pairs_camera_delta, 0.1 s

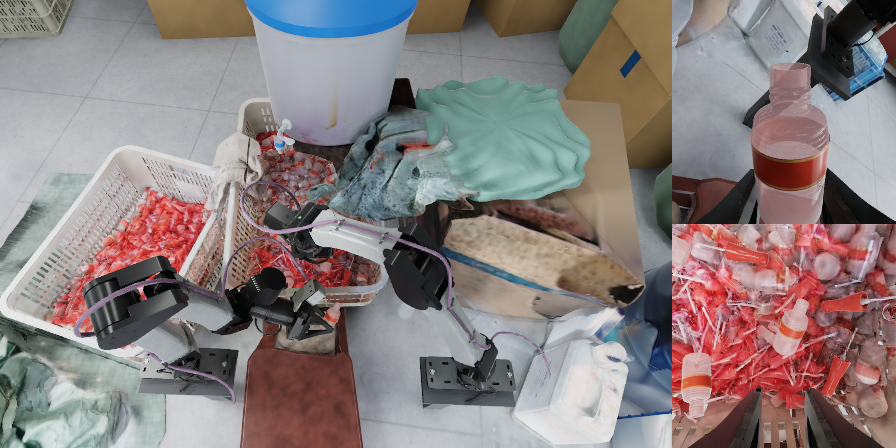R -51 63 1016, 8 19 98, 100 -7 -7, 22. L -23 232 899, 89 34 31, 16 39 -91, 29. Camera 1324, 2 -50 -86

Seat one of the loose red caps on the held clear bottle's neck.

R: position x=+11 y=+31 z=+26 rotation rx=-7.6 ry=+10.6 rz=+8.7 grip=+1 | L: position x=+0 y=+0 z=+0 grip=-29
